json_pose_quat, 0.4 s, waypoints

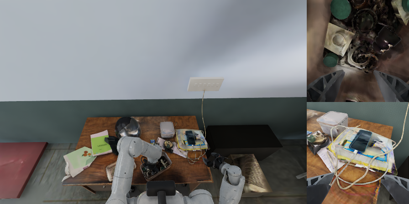R 354 -412 180, 74 30 -60, 38 -93 0, 79. L 278 65 69, -24 17 -96, -64 -77 2, 48. Camera -71 31 1301, 68 -1 -74, -2 -100 0
{"right": {"position": [0.354, -0.412, 0.180], "rotation": [0.087, -0.878, -0.170, -0.439], "gripper": 0.079}, "left": {"position": [0.278, 0.065, 0.069], "rotation": [0.039, -0.930, 0.337, 0.144], "gripper": 0.048}}

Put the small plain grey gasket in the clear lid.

{"left": {"position": [0.281, 0.066, 0.035], "rotation": [0.043, -0.928, 0.342, 0.142], "gripper": 0.047}}
